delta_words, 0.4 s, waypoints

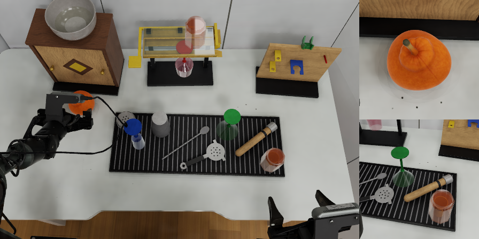R 252 726 117, -11 49 86, 99 0 13, 100. L -324 900 406, 4 69 72, 100 0 -6, 100. Camera 1001, 0 92 39, 100 0 0

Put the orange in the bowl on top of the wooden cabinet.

L right 3 down 61 away 63 tipnear 1 ccw 1
